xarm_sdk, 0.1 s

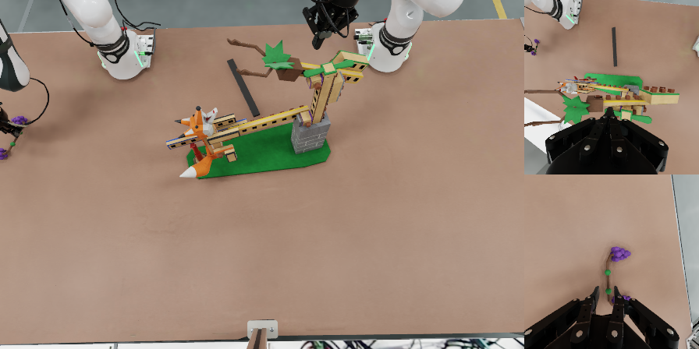R 327 -872 74, -8 -30 -95, -30 -90 31, 33. L 346 154 486, 8 -24 -97, -29 92 -25, 1. Camera 867 30 1046, -34 -1 -94, 2 100 -2
right.set_servo_cartesian([326.9, -871.9, 73.6, 161.8, -0.9, -18.0])
right.set_gripper_position(310)
left.set_servo_cartesian([345.8, 154.4, 485.6, -165.2, 0.1, -162.8])
left.set_gripper_position(7)

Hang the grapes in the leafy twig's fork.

right.set_servo_cartesian([328.7, -876.1, 58.2, 161.4, -0.1, -17.5])
left.set_servo_cartesian([357.6, 139.4, 481.9, -165.4, 0.7, -165.3])
left.set_gripper_position(0)
